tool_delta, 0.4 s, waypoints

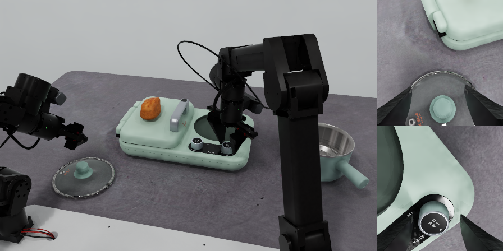R 105 535 741, 0 100 0, 56 0 -83, 51. L -283 481 704, 36 69 63, 87 1 -50, 58. Camera 615, 0 54 84, 100 0 0

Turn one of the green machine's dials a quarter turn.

R501498507500501499449 L500500500500500500499
